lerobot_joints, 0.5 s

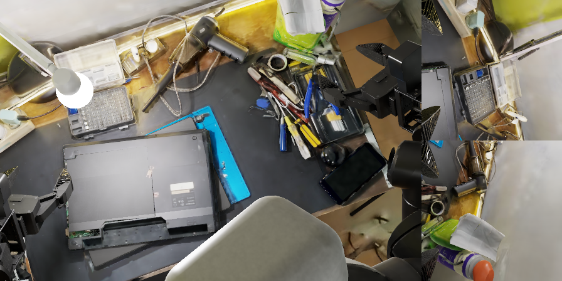R joints 18 -7 -28 -153 19 71 59, 376 -350 246, 79 18 -59, 23 -97 1, 92. L joints 16 41 14 -133 42 64 -10, 430 271 168, 65 -35 -68, -45 -89 3, 92. Camera 159 16 1155, 18 -8 -98, -40 -91 0
{"right_j1.pos": 18.3, "right_j2.pos": -6.8, "right_j3.pos": -28.3, "right_j4.pos": -153.3, "right_j5.pos": 19.0, "right_j6.pos": 71.5, "right_j7.pos": 59.3, "right_grip.pos": 100, "left_j1.pos": 15.5, "left_j2.pos": 40.9, "left_j3.pos": 14.3, "left_j4.pos": -133.4, "left_j5.pos": 41.7, "left_j6.pos": 64.0, "left_j7.pos": -10.2, "left_grip.pos": 100}

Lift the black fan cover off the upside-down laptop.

{"right_j1.pos": 18.3, "right_j2.pos": -6.8, "right_j3.pos": -28.3, "right_j4.pos": -153.3, "right_j5.pos": 19.0, "right_j6.pos": 71.5, "right_j7.pos": 59.3, "right_grip.pos": 100, "left_j1.pos": 22.7, "left_j2.pos": 51.9, "left_j3.pos": 13.7, "left_j4.pos": -133.0, "left_j5.pos": 68.5, "left_j6.pos": 61.2, "left_j7.pos": 9.5, "left_grip.pos": 100}
